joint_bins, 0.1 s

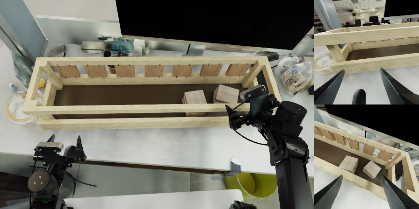R joints -11 62 57 -26 -27 -26, 351 -294 250, 81 31 -49, 42 -90 13, 87. L joints 0 1 -1 -4 2 0, 247 299 137, 99 -3 -14, -3 -100 0, 87. Camera 0 -2 892, 46 -2 -89, 1 -100 3

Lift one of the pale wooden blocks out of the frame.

128 148 150 112 125 115 255 128 128 128 128 128 128 255
